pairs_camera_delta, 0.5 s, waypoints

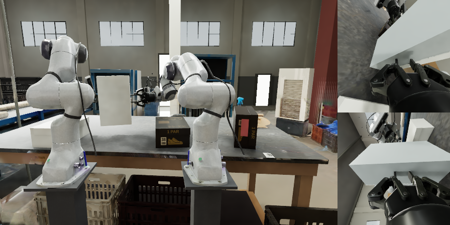R -256 -98 1465, -84 10 -53, 3 99 15, 44. L -482 -90 1431, 86 45 -24, 9 -61 -79, 44. Camera 437, 0 -98 -19

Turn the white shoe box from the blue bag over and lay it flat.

R: position x=-36 y=+78 z=+11 rotation rx=-0.9 ry=-1.7 rz=+3.2 grip=-1 | L: position x=+36 y=+70 z=+23 rotation rx=-2.2 ry=+2.2 rz=-2.1 grip=+1
